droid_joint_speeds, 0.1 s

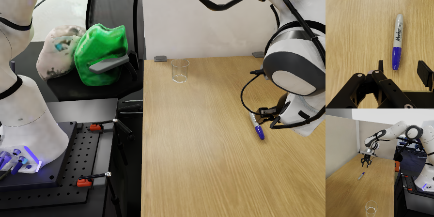R joints -8 42 -5 -89 40 119 54, 685 -24 99, 3 53 -85, 100 -2 3, 56. Camera 336 -451 523, 6 77 -64, 100 -8 -2

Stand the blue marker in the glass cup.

[-0.01, 0.05, 0.01, 0.01, 0.06, 0.04, 0.06, 0.36]
